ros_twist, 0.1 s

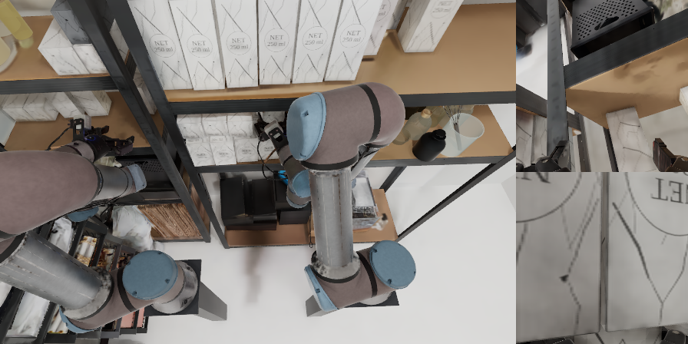R 507 -27 151, 96 29 -3, -29 96 0, 78. L 469 483 115, 81 -22 -54, 38 90 20, 87. Camera -147 26 876, 50 0 -86, -4 -100 -2

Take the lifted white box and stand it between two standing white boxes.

right_twist: {linear: {x: -0.047, y: -0.018, z: 0.039}, angular: {x: 0.04, y: -0.15, z: -0.24}}
right_gripper: {position: 0.060}
left_twist: {linear: {x: -0.169, y: -0.226, z: 0.037}, angular: {x: 0.38, y: -0.35, z: -0.77}}
left_gripper: {position: 0.088}
